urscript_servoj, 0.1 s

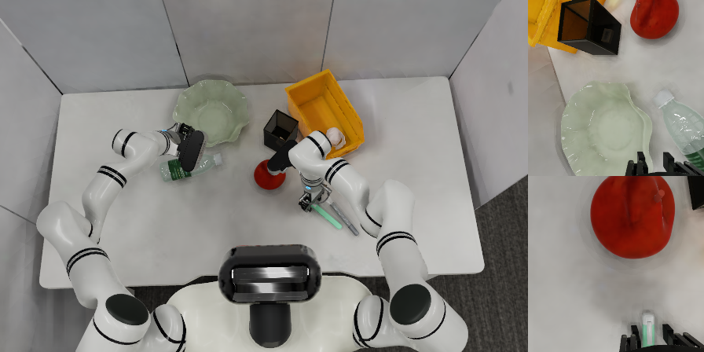R joints 63 116 -115 -40 -134 -83 172, 343 -134 18, -7 -8 -99, 72 -70 0, 35. L joints -45 -89 119 61 119 53 -91, 507 198 104, 42 -21 -88, -79 39 -47, 27. Camera -37 1 1313, 34 0 -94, -4 -100 -1
servoj([1.0914, 2.0302, -2.0087, -0.6929, -2.3396, -1.4403, 3.0023]) # right
rq_move(105) # right
servoj([-0.7918, -1.5614, 2.0722, 1.0702, 2.0711, 0.9296, -1.5870]) # left
rq_move(138) # left

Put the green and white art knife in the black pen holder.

servoj([1.0946, 2.0388, -2.0098, -0.6679, -2.3409, -1.4233, 2.9923]) # right
rq_move(107) # right
rq_move(142) # left
